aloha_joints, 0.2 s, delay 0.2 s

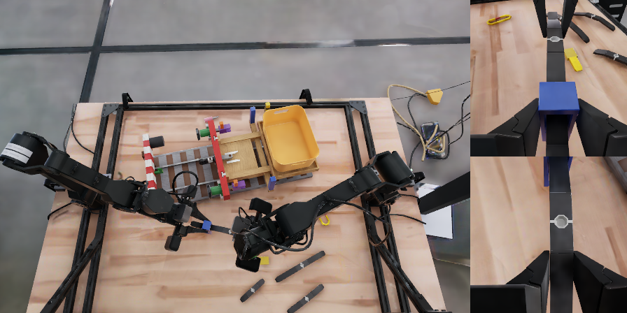R joints 24 112 87 -41 19 35, -135 -16 113, 15 50 -86, 96 -26 1, 15. L joints -17 83 29 23 -2 -1, -108 88 109, -21 -84 -50, -97 25 -1, 25. Camera -315 -10 1017, 43 1 -90, -1 -100 -1
[-0.304, 1.457, 0.514, 0.398, -0.033, -0.015, 0.31, 0.412, 1.959, 1.517, -0.717, 0.336, 0.617, 0.19]

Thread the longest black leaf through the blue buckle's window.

[-0.304, 1.457, 0.514, 0.398, -0.033, -0.015, 0.00, 0.376, 2.038, 1.603, -0.713, 0.324, 0.572, 0.00]
